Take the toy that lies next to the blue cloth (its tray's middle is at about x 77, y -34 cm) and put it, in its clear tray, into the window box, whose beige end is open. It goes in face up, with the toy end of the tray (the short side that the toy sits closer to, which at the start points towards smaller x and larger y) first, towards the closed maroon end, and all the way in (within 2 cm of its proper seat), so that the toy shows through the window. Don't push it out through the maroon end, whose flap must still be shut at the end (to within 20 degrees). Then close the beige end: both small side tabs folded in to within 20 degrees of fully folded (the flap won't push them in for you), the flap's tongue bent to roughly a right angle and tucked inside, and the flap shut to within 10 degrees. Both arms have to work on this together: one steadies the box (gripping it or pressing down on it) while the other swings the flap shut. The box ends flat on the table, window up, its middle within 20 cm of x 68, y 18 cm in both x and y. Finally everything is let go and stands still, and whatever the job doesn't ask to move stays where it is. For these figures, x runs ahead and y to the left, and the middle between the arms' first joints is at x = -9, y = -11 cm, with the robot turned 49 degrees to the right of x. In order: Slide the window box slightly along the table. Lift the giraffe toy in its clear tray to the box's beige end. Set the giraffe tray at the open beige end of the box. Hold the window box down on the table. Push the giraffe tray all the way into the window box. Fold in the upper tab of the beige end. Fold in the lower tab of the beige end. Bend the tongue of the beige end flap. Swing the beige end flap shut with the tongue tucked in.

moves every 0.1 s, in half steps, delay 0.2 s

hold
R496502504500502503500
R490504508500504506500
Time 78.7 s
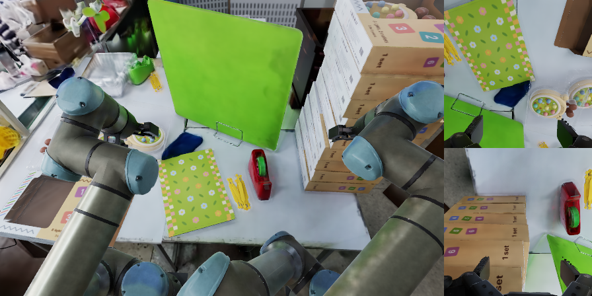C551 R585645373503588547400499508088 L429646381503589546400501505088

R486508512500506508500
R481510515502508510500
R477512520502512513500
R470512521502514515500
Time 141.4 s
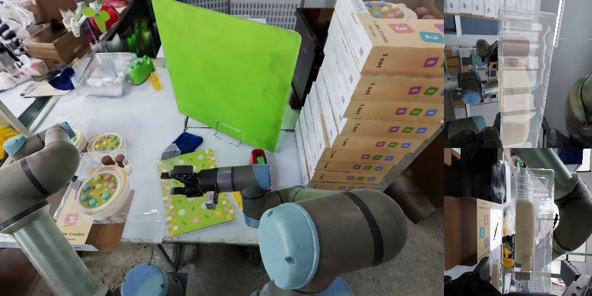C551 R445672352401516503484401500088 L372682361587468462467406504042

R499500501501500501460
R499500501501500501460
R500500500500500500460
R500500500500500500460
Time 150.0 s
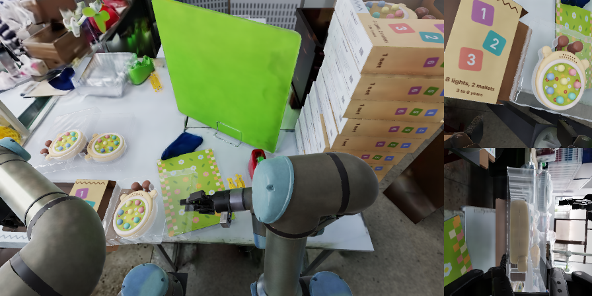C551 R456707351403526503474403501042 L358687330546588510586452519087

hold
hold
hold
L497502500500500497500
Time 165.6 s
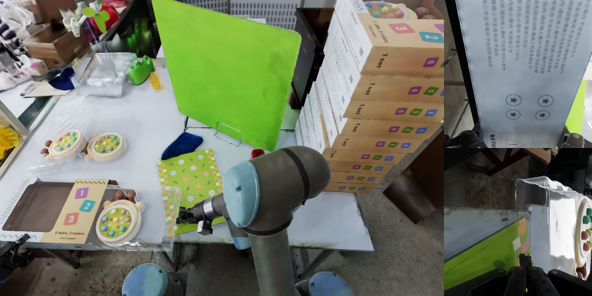C551 R444742352423564503436423503000 L313738335552500585500400500077

R467502500
R477502501
R479500503
R476500503
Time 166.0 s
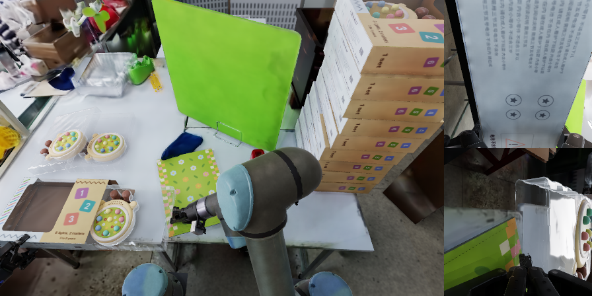C551 R439742352423564503436423503000 L313738335552500585500400500077

R466500502
R466502502
R466502502
R468502503
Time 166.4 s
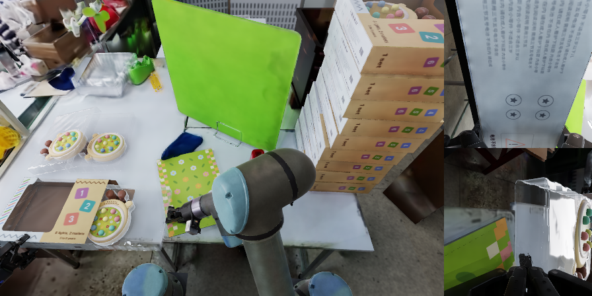C551 R434742352423564503436423503000 L313738335552500585500400500077

R468500503
R477500501
R477500501
R475502501
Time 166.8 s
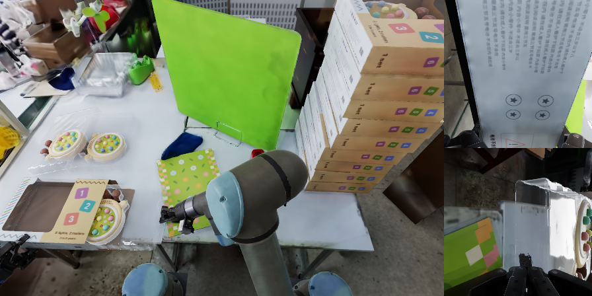C551 R427742353423564503436423503000 L313738335552500585500400500077

R468502503
R469502502
R469502502
R467502500
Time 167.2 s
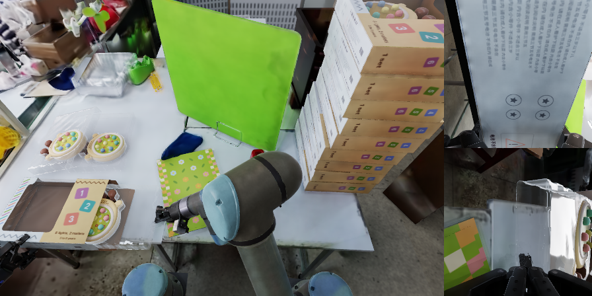C551 R422742353423564503436423503000 L313738335552500585500400500077

R466502502
R477502501
R477502501
R475502501
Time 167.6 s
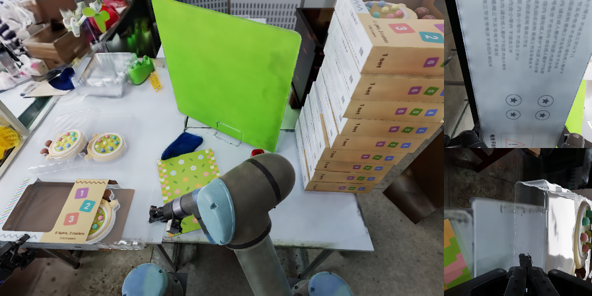C551 R417742353423564503436423503000 L313738335552500585500400500077

R466502502
R469502502
R469502502
R469500502
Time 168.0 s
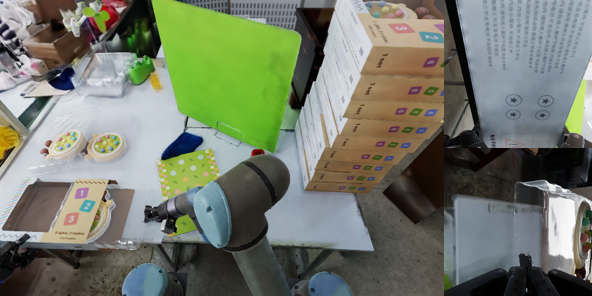C551 R412742353423564503436423503000 L313738335552500585500400500077

R466502502
R477502501
R477502501
R475502501
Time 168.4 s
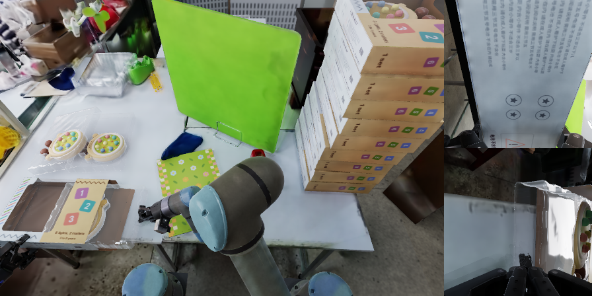C551 R406742353423564503436423503000 L313738335552500585500400500077

R466502502
R469502502
R469502502
R467502500
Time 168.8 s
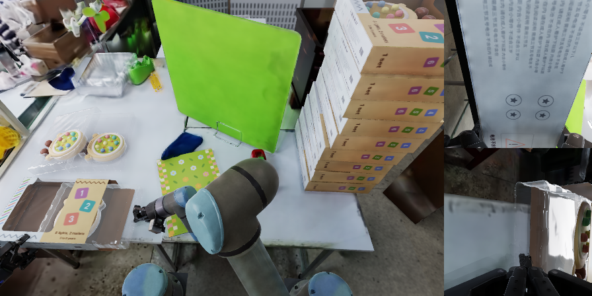C551 R402742354423564503436423503000 L313738335552500585500400500077

R466502502
R477502501
R479502503
R475502501
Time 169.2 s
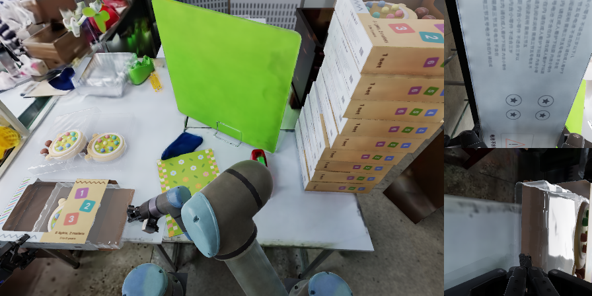C551 R396742354423564503436423503000 L313738335552500585500400500077

R466502502
R466502502
R469502502
R469502502
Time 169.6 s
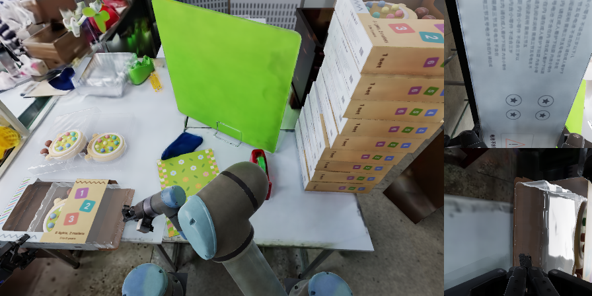C551 R391743354423564503436423503000 L313738335552500585500400500077

R476502500
R475502501
R472502502
R468502503
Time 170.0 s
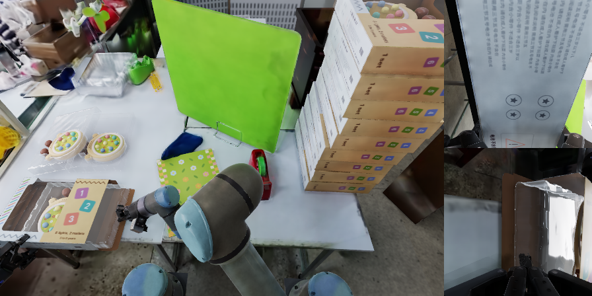C551 R386743354423564503436423503000 L313738335552500585500400500077

R469502502
R469502502
R472502502
R475502501
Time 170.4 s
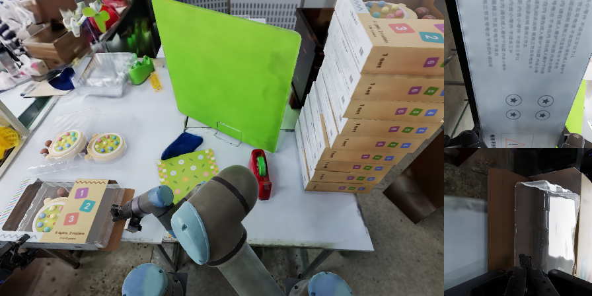C551 R380743355423564503436423503000 L313738335552500585500400500077

R486502501
R486502501
R486502501
R480502501
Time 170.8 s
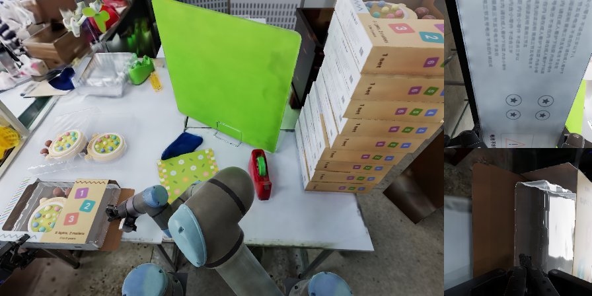C551 R376743355423564503436423503000 L313738335552500585500400500077

R483502501
R485502502
R487502502
R489502501
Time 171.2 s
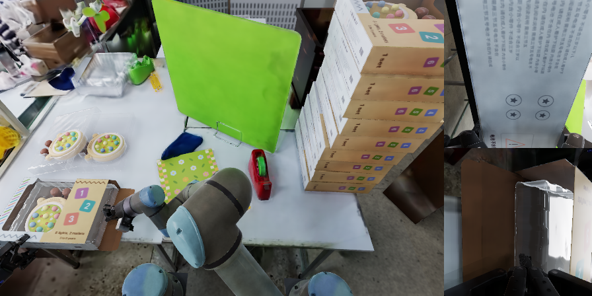C551 R373743355423564503436423503000 L313738335552500585500400500077

R489502501
R489502501
R492502500
R492502500
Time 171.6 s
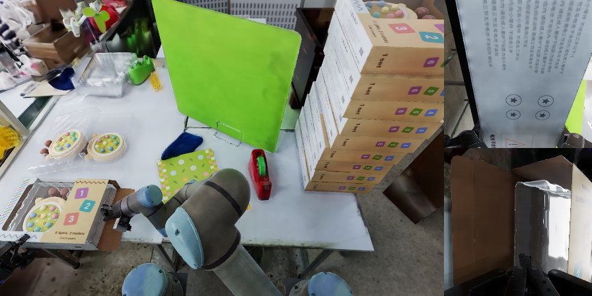C551 R371743355423564503436423503000 L313738335552500585500400500077

R492502500
R493502502
R494502500
R494502500
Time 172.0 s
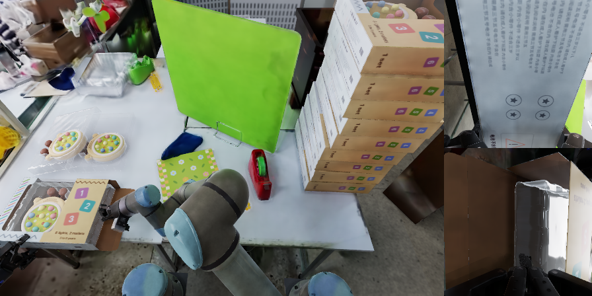C551 R369742355423564503436423503000 L313738335552500585500400500077

R494502500
R494502500
R494502500
R494502500
